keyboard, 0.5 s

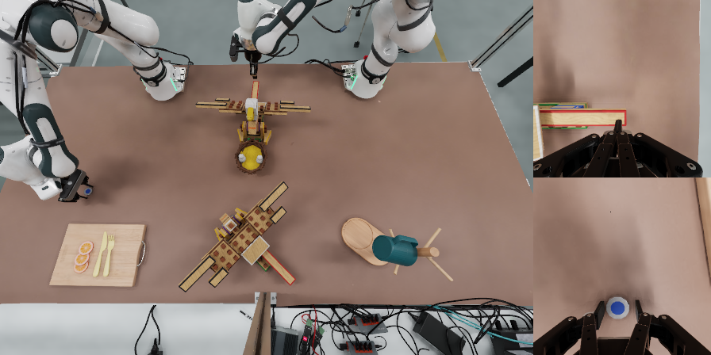R -828 928 274, 0 100 0, -21 0 -98, 52. L -71 833 834, 0 100 0, 6 0 100, 0. Camera 939, -2 94 34, 100 2 0

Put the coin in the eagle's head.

R> f1 w1 x6
